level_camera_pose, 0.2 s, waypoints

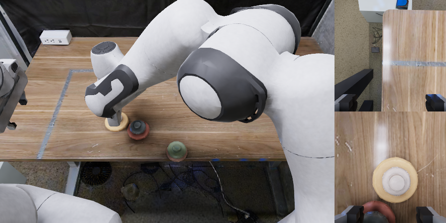R -177 690 547, -1 100 1, -3 -1 100, 57. L -441 558 432, 0 100 0, -2 0 100, 77. Camera 781, 0 79 62, 100 0 0
R456672387499600501497499600057 L390639358500600500498500600077

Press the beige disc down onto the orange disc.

R452673388500600500499500600058 L390639358500600500498500600078
